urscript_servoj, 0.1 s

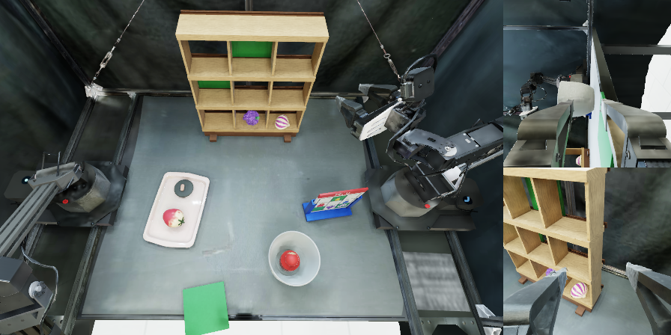R joints 21 -44 57 -83 76 103, 143 -237 309, 83 52 -17, 53 -85 0, 60. L joints -72 59 -3 93 86 -57, -378 111 31, 22 -97 -2, -2 1 -100, 28. Camera -259 -7 723, 46 -1 -89, 1 -100 2
servoj([0.3691, -0.7662, 1.0029, -1.4550, 1.3298, 1.8014]) # right
rq_move(4) # right
servoj([-1.2530, 1.0218, -0.0562, 1.6224, 1.5062, -0.9912]) # left
rq_move(137) # left

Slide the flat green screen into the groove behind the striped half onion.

rq_move(0) # right
servoj([-1.2608, 1.0569, -0.0813, 1.6244, 1.5179, -0.9993]) # left
rq_move(143) # left
